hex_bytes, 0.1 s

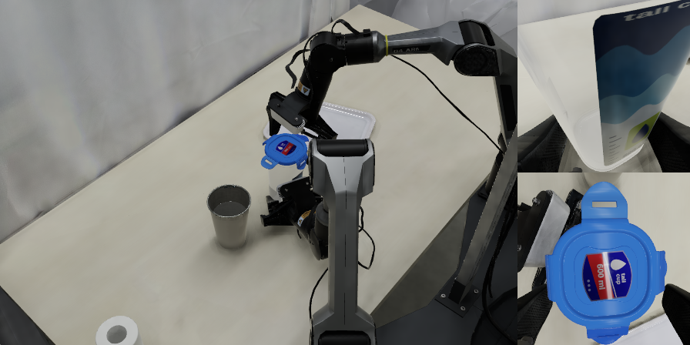R 66 796 849, -24 97 -10, -70 -10 71, 98. L 56 940 830, -34 39 86, 93 0 37, 68. Camera 964, 0 72 69, 100 1 0

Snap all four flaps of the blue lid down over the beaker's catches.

7EA80280C800800800000800800800800800800B9B
